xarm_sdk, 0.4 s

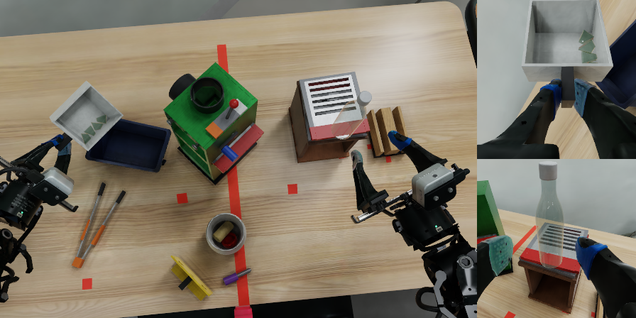R 310 -216 231, 93 35 -8, 35 -94 1, 56. L 390 271 144, 87 -42 -27, -47 -50 -72, 10. Camera 149 0 813, 26 -3 -96, -10 -99 0
right.set_servo_cartesian([309.8, -216.1, 230.8, 170.3, -85.5, 30.3])
right.set_gripper_position(504)
left.set_servo_cartesian([390.4, 270.8, 144.3, -110.6, -39.5, -102.6])
left.set_gripper_position(90)

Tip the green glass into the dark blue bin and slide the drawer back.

right.set_servo_cartesian([309.7, -216.2, 230.5, 170.3, -85.5, 30.3])
right.set_gripper_position(508)
left.set_servo_cartesian([391.3, 269.3, 146.5, -109.8, -39.0, -103.7])
left.set_gripper_position(0)
